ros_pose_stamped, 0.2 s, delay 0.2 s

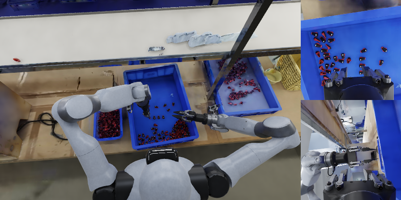R 385 -134 249, 23 97 8, -9 10 -99, 41. L 431 18 172, 0 -17 -99, 100 0 0, 37. Camera -35 32 1252, 47 -3 -88, -9 -100 -2
right_pose: {position: {x: 0.3853, y: -0.1337, z: 0.2487}, orientation: {x: -0.669, y: 0.115, z: -0.046, w: 0.733}}
right_gripper: {position: 0.0408}
left_pose: {position: {x: 0.4314, y: 0.0179, z: 0.1723}, orientation: {x: 0.703, y: 0.706, z: -0.060, w: 0.059}}
left_gripper: {position: 0.0374}

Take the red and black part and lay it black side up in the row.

finished: true
